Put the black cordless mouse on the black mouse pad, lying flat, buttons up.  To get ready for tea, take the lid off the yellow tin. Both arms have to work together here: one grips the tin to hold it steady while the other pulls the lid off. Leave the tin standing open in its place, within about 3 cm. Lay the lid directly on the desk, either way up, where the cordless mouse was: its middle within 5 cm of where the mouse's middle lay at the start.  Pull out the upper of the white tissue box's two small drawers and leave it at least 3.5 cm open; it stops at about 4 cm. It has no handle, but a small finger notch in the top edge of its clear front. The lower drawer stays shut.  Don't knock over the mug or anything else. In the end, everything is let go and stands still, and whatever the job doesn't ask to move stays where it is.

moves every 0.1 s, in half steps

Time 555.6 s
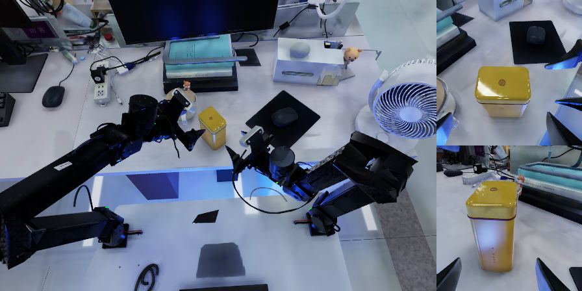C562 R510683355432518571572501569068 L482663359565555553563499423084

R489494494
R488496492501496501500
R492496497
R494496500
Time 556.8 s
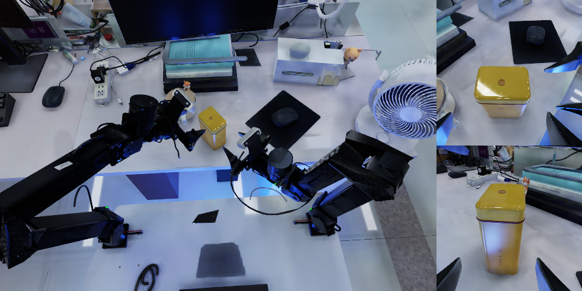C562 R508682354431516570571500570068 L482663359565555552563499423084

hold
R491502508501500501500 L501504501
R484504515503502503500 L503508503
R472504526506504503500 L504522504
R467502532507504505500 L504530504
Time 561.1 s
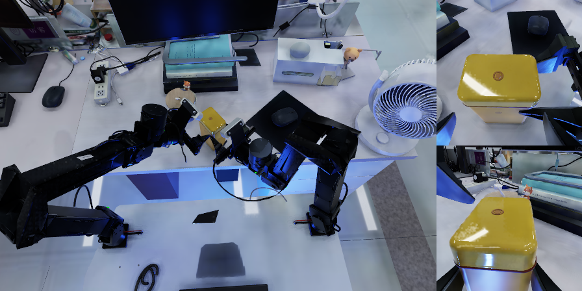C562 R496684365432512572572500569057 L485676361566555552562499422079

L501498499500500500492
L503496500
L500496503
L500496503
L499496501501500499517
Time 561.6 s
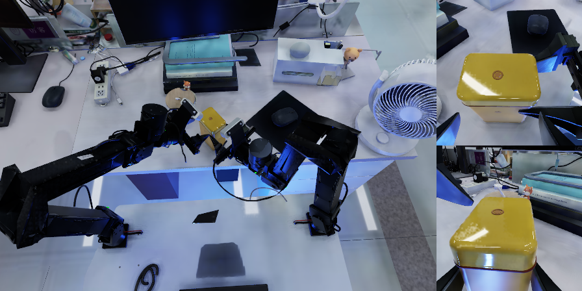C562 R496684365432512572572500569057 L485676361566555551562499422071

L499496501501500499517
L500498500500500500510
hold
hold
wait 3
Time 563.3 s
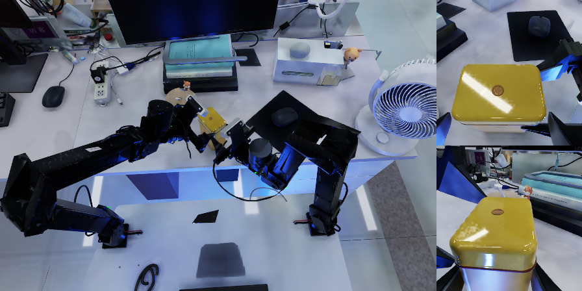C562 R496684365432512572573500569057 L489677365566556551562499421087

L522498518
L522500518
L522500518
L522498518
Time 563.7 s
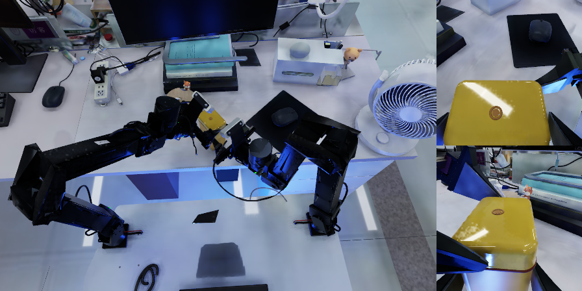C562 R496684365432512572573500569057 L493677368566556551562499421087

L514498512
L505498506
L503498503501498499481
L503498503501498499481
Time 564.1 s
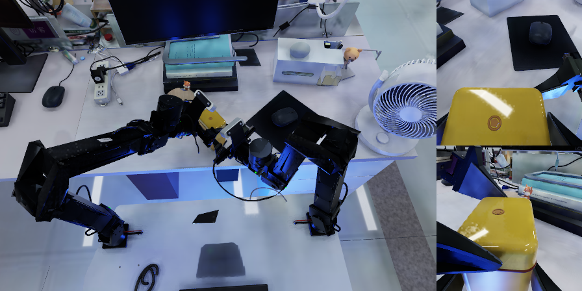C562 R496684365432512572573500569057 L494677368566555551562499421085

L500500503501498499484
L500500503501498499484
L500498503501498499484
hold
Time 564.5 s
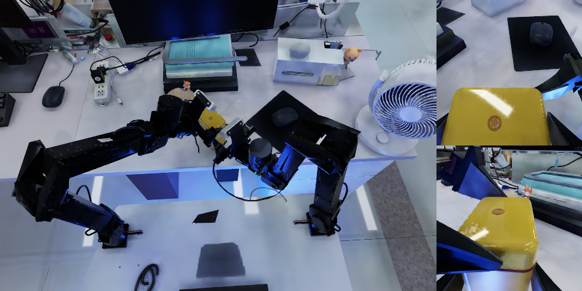C562 R496684365432512572573500569057 L494677368566555551562499422085

hold
hold
hold
L501492501
L501484501
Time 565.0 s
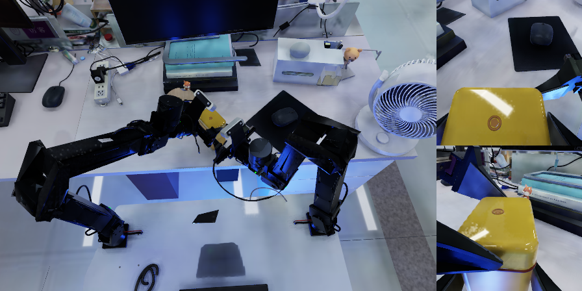C562 R496684365432512572573500569057 L494677369565555552563499422085

L500474500
L500466500
L501452501
L500450500
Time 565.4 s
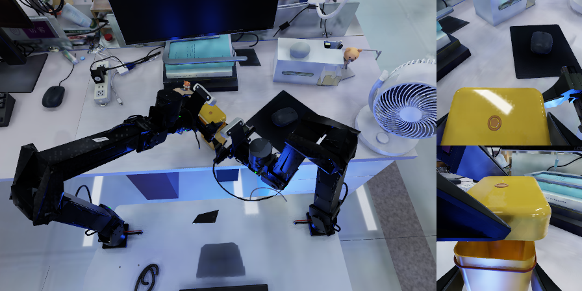C562 R496684365432512572573500569057 L495670370566553553563500423085

L497474494
L498496491
L498506491
L497502494
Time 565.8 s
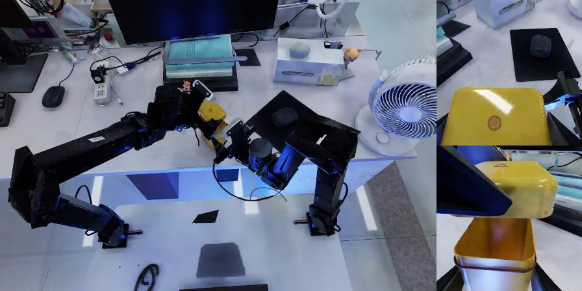C562 R496684365432512572573500569057 L494667370565554553563500423085

L497502494
L497502494
L499500496
hold
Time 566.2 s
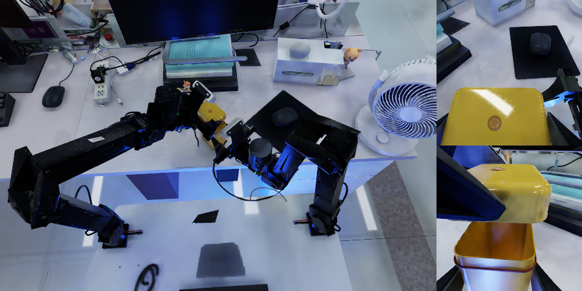C562 R496684365432512572573500569057 L494668369565555553563499423085

hold
hold
hold
hold
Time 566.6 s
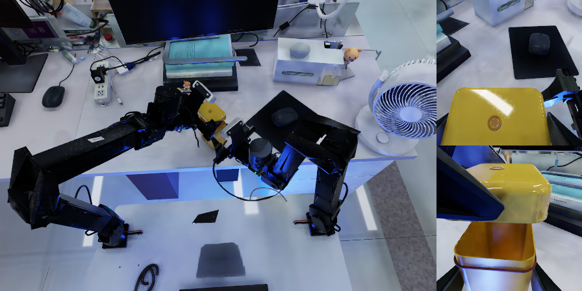C562 R496684365432512572573500569057 L494668369565555552563499422085

R501502499500500500514 L489498494
R501502499500500500512 L479498489
R500494503501500501509 L456498478500496500490
R494464508509500510500 L438502470499494501490
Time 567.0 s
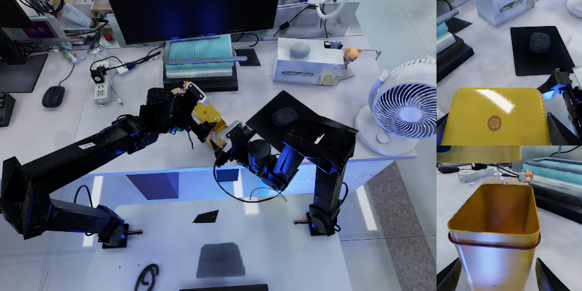C562 R497689364432518571573500569068 L490666367566554553563499423085

R494466505509500510500 L454504479
R502476496507500507500 L454510482500496503490
R509484492 L440518479497496503490
R509492495 L453512484
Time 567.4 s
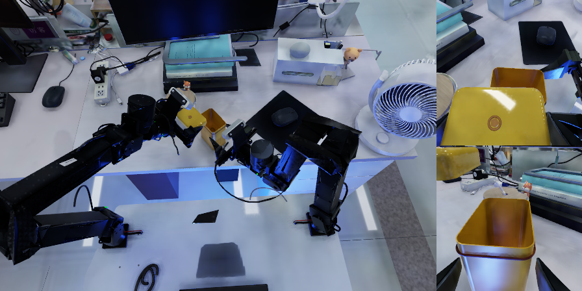C562 R497685364432513572572500569068 L478666363563554556567499426085

R515494487501500501507 L459528497499496501490
R524494476501500501507 L452546506
R521492478 L459538508500496503490
R521490478501502501509 L465534513503498500490
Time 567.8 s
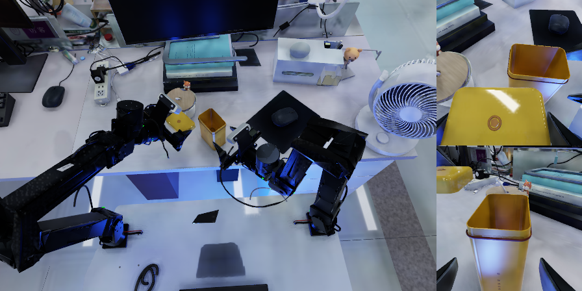C562 R501684359431513571572500569076 L470672363561555557569498428085

R528490474501502501509 L462542521503498500490
R527492476500502500505 L459548521501496501490
R527490476500502500505 L462548521503496500490
R528492472500502500505 L459550521
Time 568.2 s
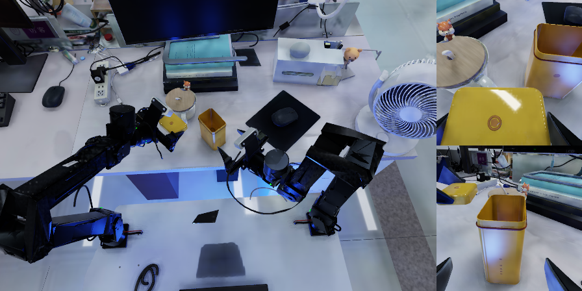C562 R506682354431511572572500569086 L462681367559555560572498431085

R528500474 L464546520501498499490
R521500481 L467548517501498499490
R515500487 L465552518
R512502492 L471544513501498501490
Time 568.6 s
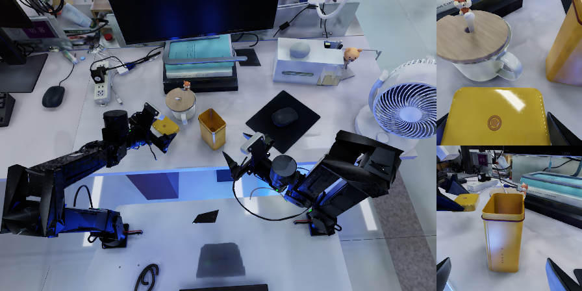C562 R509681350431511572572500569087 L455690371557555561574498433085

R507504496 L485540508
R504504499 L496540504
R503504500 L496542501
R501506501 L499526501
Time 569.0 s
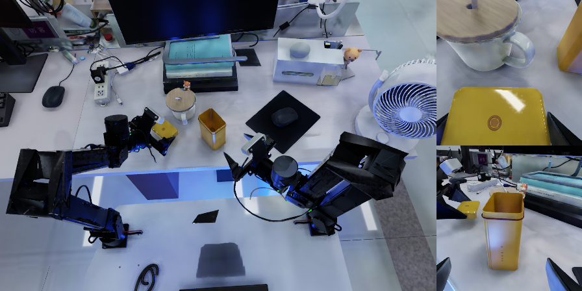C562 R510681350431511572572500569087 L453697372556555562574498433085

R501506501 L500522500
L500522497
L500524497
L500520497
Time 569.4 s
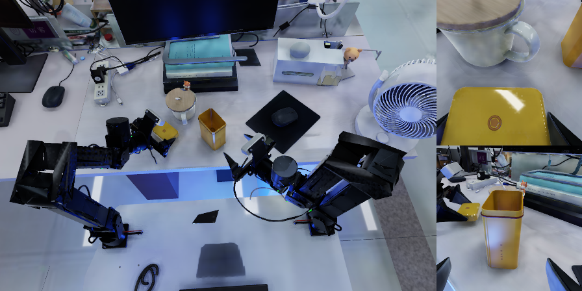C562 R510682350432512572573500569087 L453700372557554562574499433085

L502520496
L502514496
L500514494
L502516496
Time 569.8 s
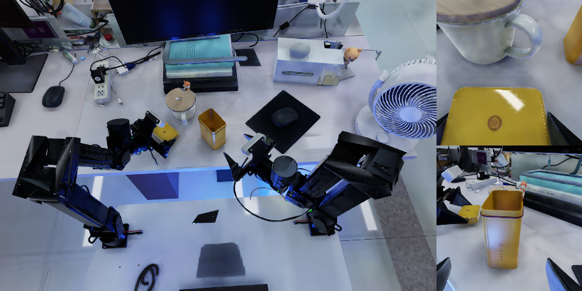C562 R510682350432512572573500569087 L453702373557554562574499433085

L502516493
L500510494
L502506496
L502506496
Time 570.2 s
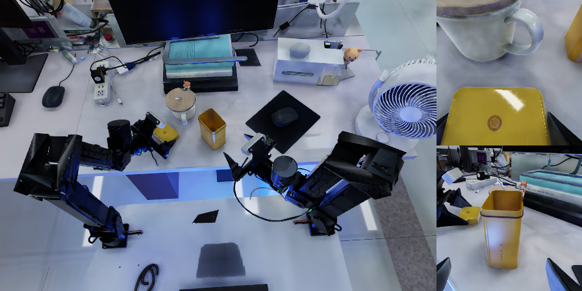C562 R510682350432512572573500569087 L453703372557554562574499433085

L502506496
L502506496
L502504496
L502502496
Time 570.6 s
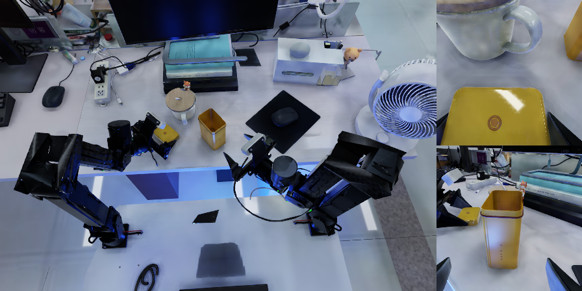C562 R510682350432512572573500569087 L453704372557554562574499433085

hold
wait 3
L500502500
L500504500
L500504500500500500514
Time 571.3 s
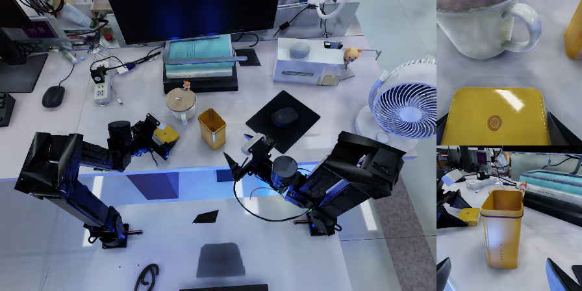C562 R510682350432512572573500569087 L453704372557554562574499433085

hold
hold
hold
hold
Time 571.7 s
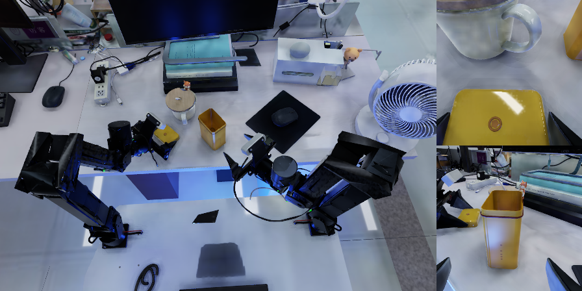C562 R510682350432512572573500569087 L453704372557554562574499433087

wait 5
L499490499
L497480497
L496460496
L493446495
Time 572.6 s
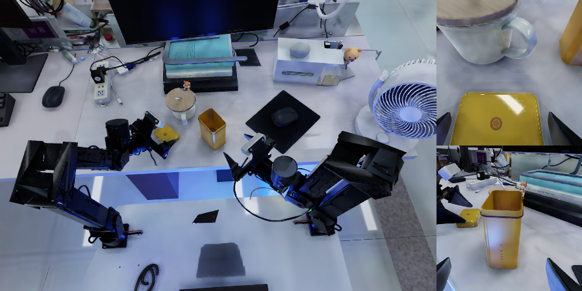C562 R510682350432512572573500569087 L453699371557554562574499433087

L489428488
L485416481
L487426480
L488446481
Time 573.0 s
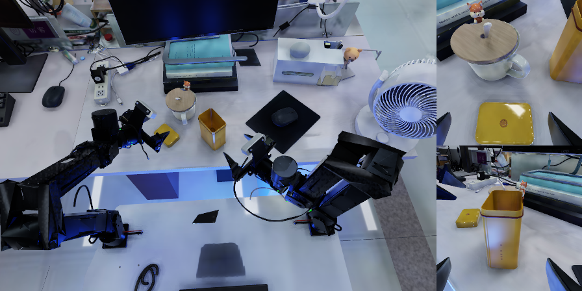C562 R510682350432512572573500569087 L450684370557553563574500433087

L495476486494500500500
L499492493
hold
hold
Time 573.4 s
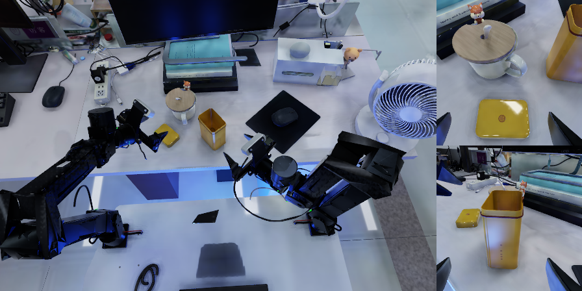C562 R510682350432512572573500569087 L450682368557554562574499433087

hold
hold
hold
L501496501
L501496501
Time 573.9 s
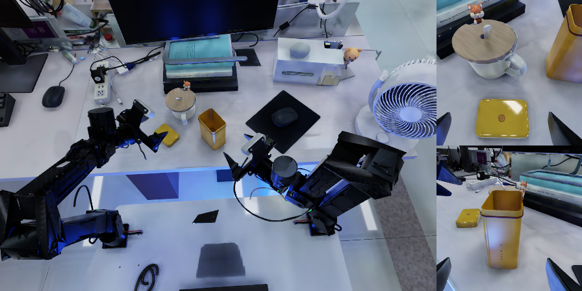C562 R510682350432512572573500569087 L450682368557554562574499433087

hold
hold
hold
hold
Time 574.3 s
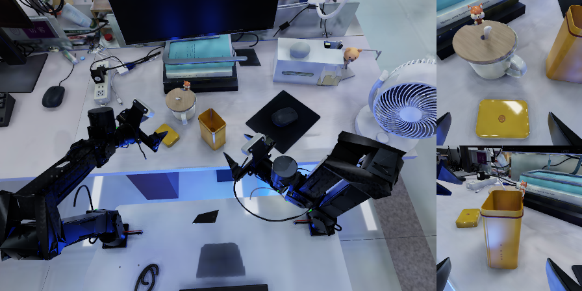C562 R510682350432512572573500569087 L450682368557554562574499433087

hold
hold
hold
hold
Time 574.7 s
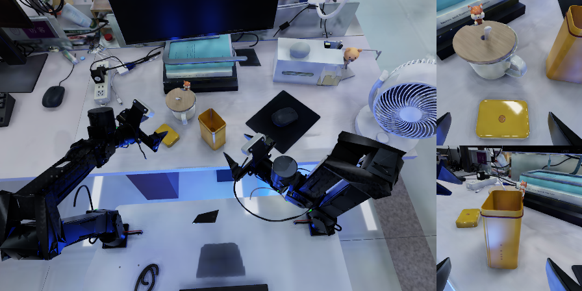C562 R510682350432512572573500569087 L450682368557554562574499433087

hold
hold
hold
hold
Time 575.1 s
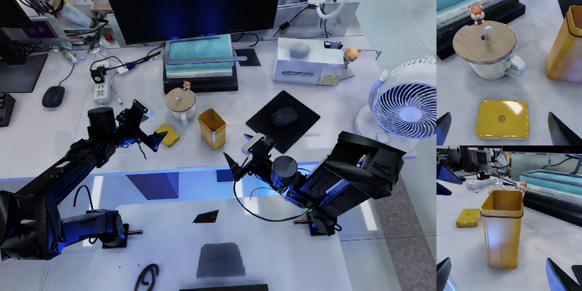C562 R510682350432512572573500569087 L450682368557554562574499433087

done
